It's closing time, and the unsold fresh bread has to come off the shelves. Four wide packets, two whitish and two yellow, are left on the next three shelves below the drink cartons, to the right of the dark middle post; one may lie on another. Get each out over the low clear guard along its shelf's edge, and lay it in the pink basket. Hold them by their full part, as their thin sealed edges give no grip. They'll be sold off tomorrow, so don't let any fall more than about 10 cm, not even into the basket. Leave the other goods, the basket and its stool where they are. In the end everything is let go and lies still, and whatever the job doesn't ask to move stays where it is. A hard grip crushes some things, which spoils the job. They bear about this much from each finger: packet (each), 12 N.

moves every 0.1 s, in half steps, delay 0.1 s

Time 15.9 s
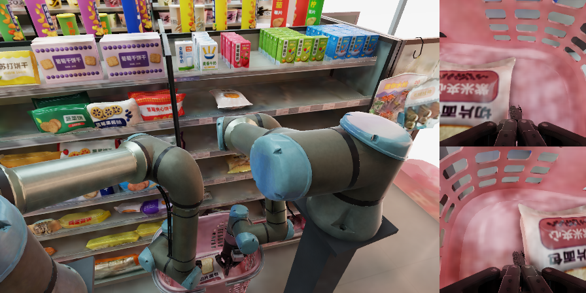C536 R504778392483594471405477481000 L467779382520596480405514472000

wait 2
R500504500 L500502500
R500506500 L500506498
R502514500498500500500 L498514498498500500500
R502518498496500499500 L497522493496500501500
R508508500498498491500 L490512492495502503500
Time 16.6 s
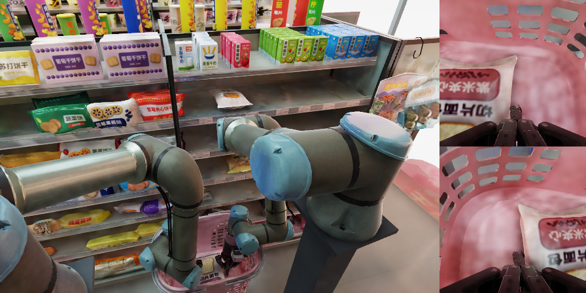C536 R505780392483594471404477481000 L468780383520596480405514472000

R514494501501496484500 L484498490496502507500
R511442515509496488500 L479446504502502509500
R504400529513498499500 L483402521509500506500
R496362538517500508500 L487362532516500499500
R494358540518502510500 L487358534521498496500
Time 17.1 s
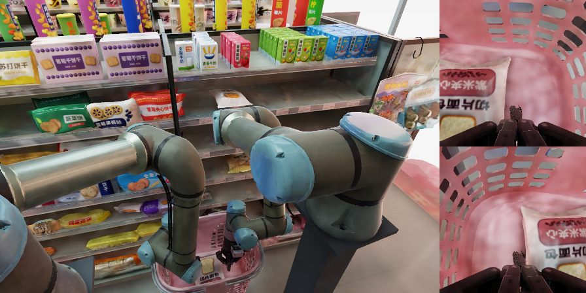C536 R506769395489596475404483479000 L464769384516597481404510473000

R492350537520502512500 L485352534524498495500
R492348539520502512500 L487352534526498495500
R492346539519500514500 L487350534526500493500
R492346539519500514500 L487348534526500493500
R492348537521500515500 L487350534526500493500
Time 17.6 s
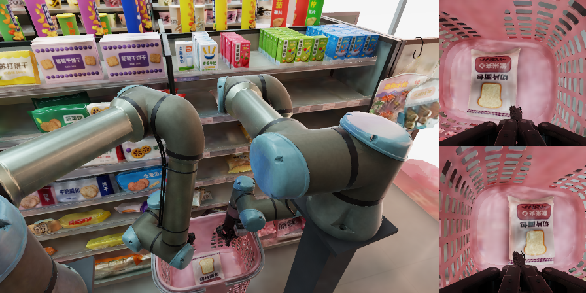C536 R505735403479597490405477477000 L462735392520598501405520475000

R492350537522500513500 L487350534526500495500
R494384529516500510500 L490386527519500496500
R497416524511500506500 L492416519513500497500
R498460512505500503500 L496464507507500497500
R499482506 L497484503
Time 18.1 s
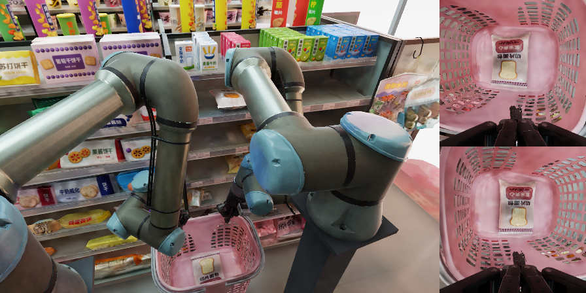C536 R504709410472596502407473473000 L460709398524596516406527479000

hold
L497502497
L497502495
L497502495
L498502498
hold
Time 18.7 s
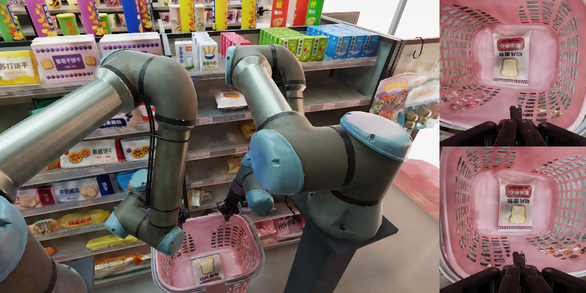C536 R504708410471596503408473473000 L459708399525595517406528479000

hold
R515496517505500503500 L511498517506500501500
R531492535513500507500 L523494536514500501500
R566486575528500514500 L550486574530502502500
R587480600537498518500 L567480598542502503500
R605476620545498520500 L579476617550504504500
R605476622545498520500 L579476619551504503500
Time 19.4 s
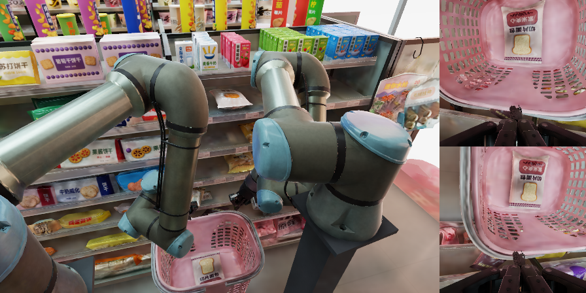C536 R516705425463591520410470467000 L468705412523591535406530486000

R607478623545498520500 L581476619549506502500
R608478625545496520500 L581476619549506502500
R605478622545496520500 L579476619548506504500
R601478624545494520500 L573478618550508506500
R589482621543496517500 L565482618546508506500
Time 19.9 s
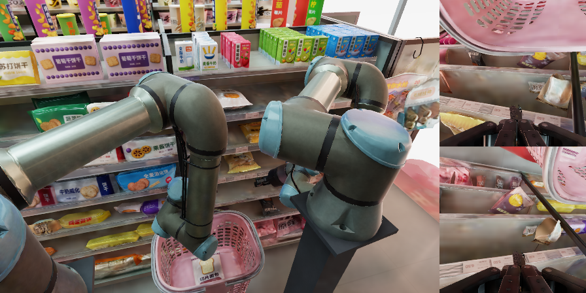C536 R540699453448571548416471454000 L486700440523571567405530502000

R579488621540496515500 L558488614542506505500
R558496614530498511500 L545494614532504505500
R544502612521498507500 L538500612523502505500
R526508608516500503500 L526506610516500503500
R518510606516500503500 L520510607514500503500
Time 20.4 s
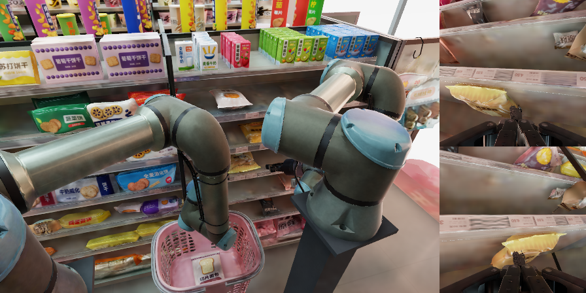C536 R555697480441551563420476445000 L498698466524551583404524513000

R509510582511500504500 L511510582512500502500
R508508559507500504500 L508508561509500504500
R503506525 L502504527
R502504509 L501500513
hold
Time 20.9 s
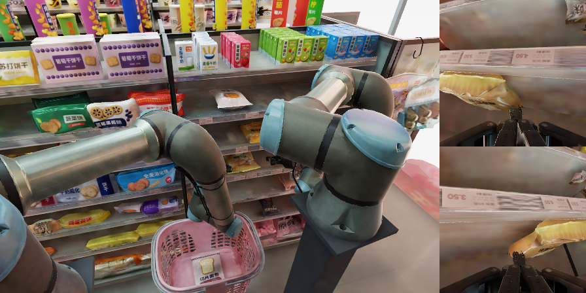C536 R557699495441545566420479443000 L500699481522545586403521514000

hold
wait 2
R492508510 L501506513
R485516521 L501512525
R476532546 L498532549
R471544559500498500500 L495546562500498500500
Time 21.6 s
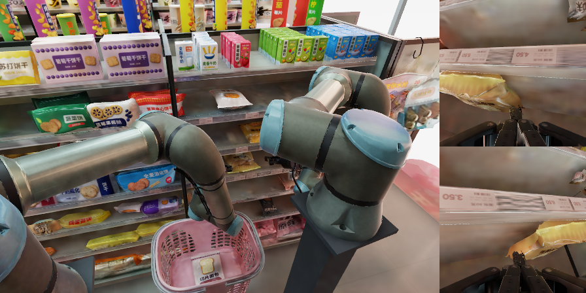C536 R555701497440545566421478443000 L501701484522545586403521514000

R466550566 L498552569
R465548560 L498548565
R466530534 L509532543
R467514511 L519516525
R475502495 L521506507
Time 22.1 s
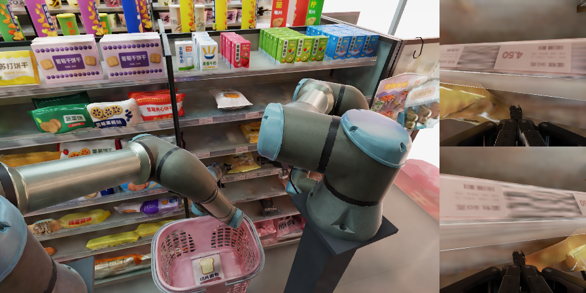C536 R548710509440545566421478442000 L502710497522545587403521514000

R480502496 L518502504
R492500498 L506502501
R496500499 L504502499
hold
hold
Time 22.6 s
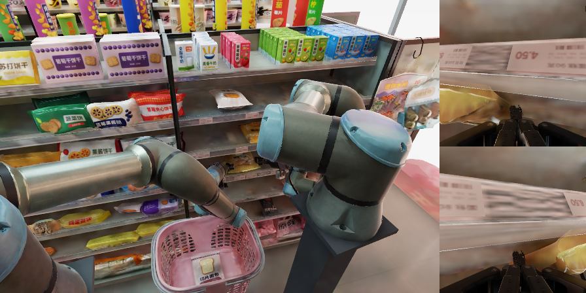C536 R545710508440545566421478443000 L504710498522545587403521513000

R498496500 L502496498
R498490498 L503490497
R501476496 L501476494
R503464497 L505462497
R505466497 L504462499
R502476498 L504472499
R502488500 L502482500
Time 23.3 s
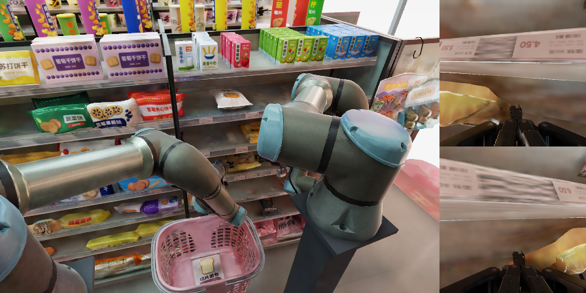C536 R545705507440546566421478443000 L504706497522546586403520513000

R500492502 L502488502
R500496502 L502492502
R500496502 L502494502
L502494502
L502494502
L502496502
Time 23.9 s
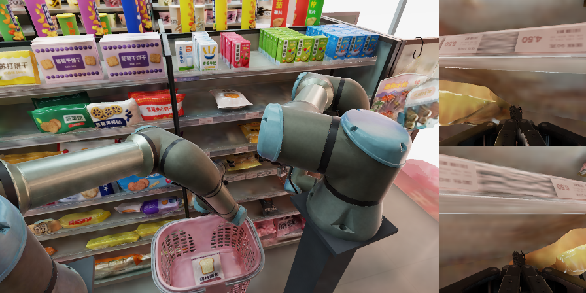C536 R545704507440545566421478443000 L504704497522545586403521513000

hold
hold
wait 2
R499498484 L497500483
R498494469 L496496469
R495488436 L495486436
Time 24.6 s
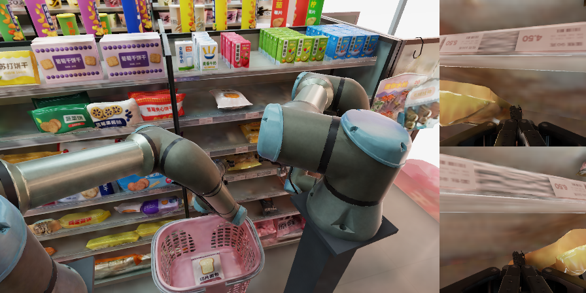C536 R545704506440545566421478442000 L504704495522545586403521513000

R493482417 L495478417
R491482396 L491480398
R489482396 L491480396
R486488391498500498500 L486484391498500498500
R481492386494500499500 L481486388495500497500
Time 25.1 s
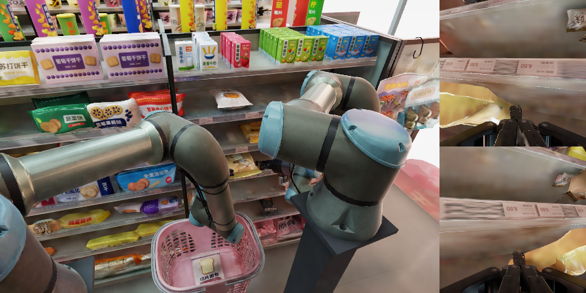C536 R543700485440545566421479442000 L502701475522546586403521513000

R474496380492500498500 L475490384492500498500
R470498379490500498500 L474492382490500498500
R464502382483500494500 L465494384482500496500
R459504385473500492500 L458496389473500492500
R447504393461500490500 L448498397461500490500
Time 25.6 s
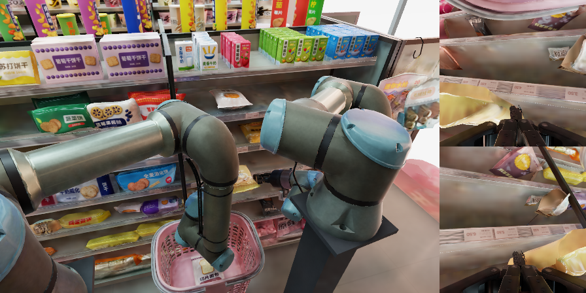C536 R536698459441553561421476444000 L495699448523553582404524511000

R442504398453500488500 L443500400455498489500
R437504401450500487500 L439500403452498488500
R440504399450500487500 L439500403452500488500
R437504401452500488500 L437500403452500486500
R438504399450500487500 L437500403452500486500
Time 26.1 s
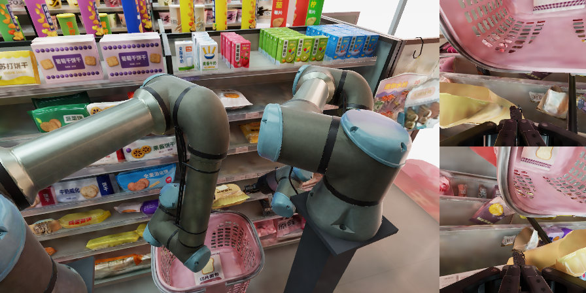C536 R523699435447576537418465455000 L482700425529576558406535500000

R439506401450500487500 L439502403452500486500
R441506402450500487500 L438504405450500487500
R445518413452500488500 L444516415450500487500
R449530422452500488500 L449526424452500488500
R461556445467500491500 L461552445469500491500
